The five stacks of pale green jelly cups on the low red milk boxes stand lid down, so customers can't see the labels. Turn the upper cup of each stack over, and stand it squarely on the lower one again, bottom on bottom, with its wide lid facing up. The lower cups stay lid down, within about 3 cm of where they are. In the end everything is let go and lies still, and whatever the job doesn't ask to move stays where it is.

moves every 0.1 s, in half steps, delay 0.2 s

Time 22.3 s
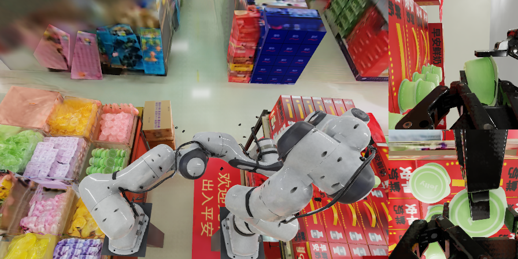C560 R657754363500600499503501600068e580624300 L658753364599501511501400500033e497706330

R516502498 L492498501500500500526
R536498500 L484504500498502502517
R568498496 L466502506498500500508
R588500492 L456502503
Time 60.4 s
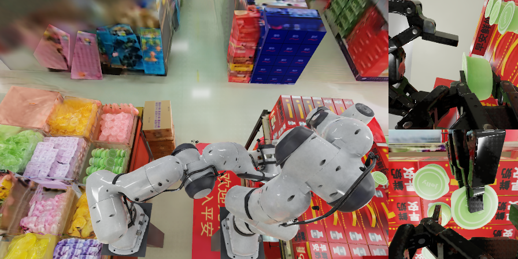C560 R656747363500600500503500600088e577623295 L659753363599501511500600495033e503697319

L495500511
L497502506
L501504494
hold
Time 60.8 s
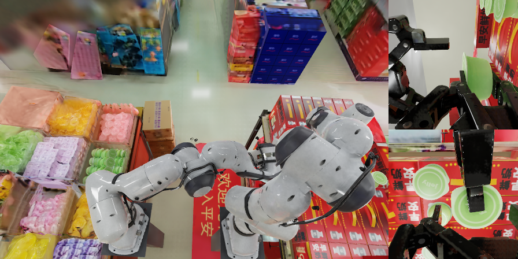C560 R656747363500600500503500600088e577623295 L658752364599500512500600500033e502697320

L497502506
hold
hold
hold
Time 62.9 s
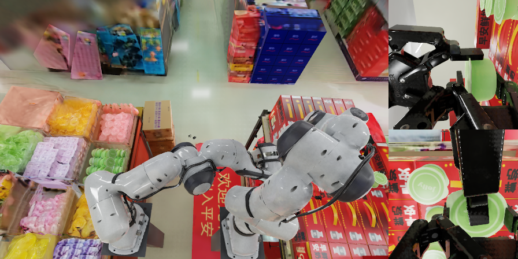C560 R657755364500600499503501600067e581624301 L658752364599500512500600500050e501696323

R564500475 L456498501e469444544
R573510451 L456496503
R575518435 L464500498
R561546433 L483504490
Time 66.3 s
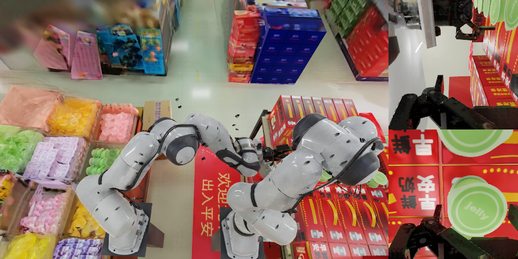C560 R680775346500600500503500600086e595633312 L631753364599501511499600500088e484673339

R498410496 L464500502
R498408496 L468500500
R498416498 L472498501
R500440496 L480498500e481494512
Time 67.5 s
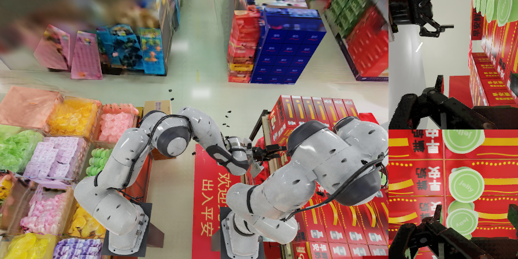C560 R680749346499600500503500600086e586626300 L621752365599500511500600500088e478667342

hold
hold
hold
hold
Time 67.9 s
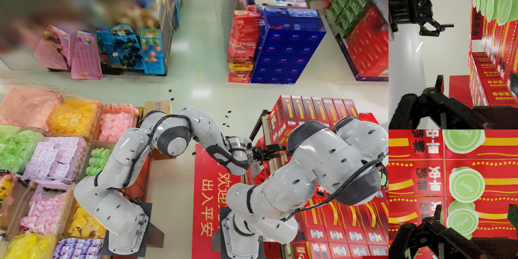C560 R680749346499600500503500600086e586626300 L621752365599500511500600500088e478667342

hold
hold
hold
hold
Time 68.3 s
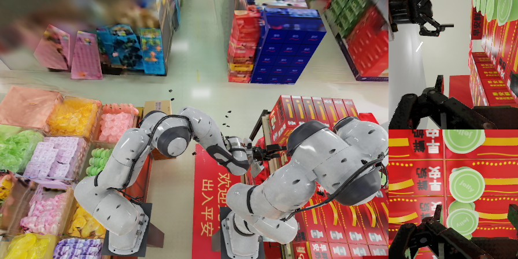C560 R680749346499600500503500600086e586626300 L621752365599500511500600500088e478667342

hold
hold
hold
hold
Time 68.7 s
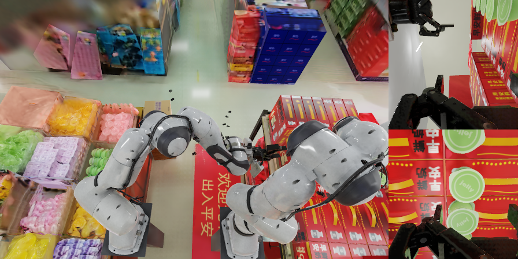C560 R680749346500600500503500600086e586626300 L621752365599500511500600500088e478667342

hold
hold
hold
hold
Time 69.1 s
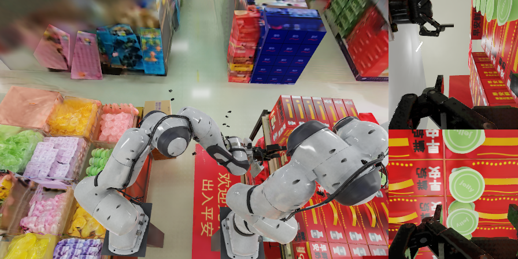C560 R680749346500600500503500600086e586626300 L621752365599500511500600500088e478667342

done
